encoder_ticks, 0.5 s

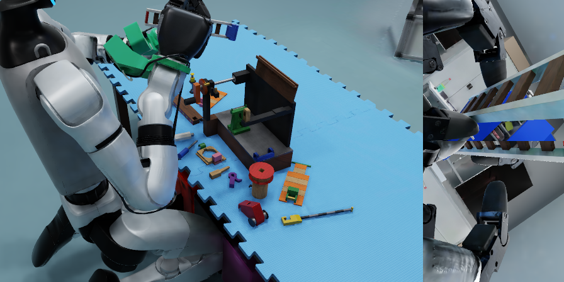R joints -16 -25 33 -45 -49 23 -18, 259 2 340, 65 71 -26, 17 19 97, 41, tips 4 61 127, 1 110 120, -42 46 51. L joints -34 40 -43 5 -2 -27 51, 322 20 313, 26 -97 3, -31 -11 -95, 31, tips -6 -69 129, -7 -108 124, -46 -48 60. Camera -94 -681 655, 41 67 -62, 85 -53 0
1865,1767,2420,1537,1486,2313,1840,41,4,61,127,1,110,120,-42,46,51,1662,2498,1555,2107,2027,1739,2623,31,-6,-69,129,-7,-108,124,-46,-48,60

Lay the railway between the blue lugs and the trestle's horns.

1869,1774,2430,1539,1474,2318,1847,48,4,61,127,2,110,120,-42,46,51,1662,2498,1555,2107,2027,1739,2623,0,-6,-69,129,-7,-108,124,-46,-48,60
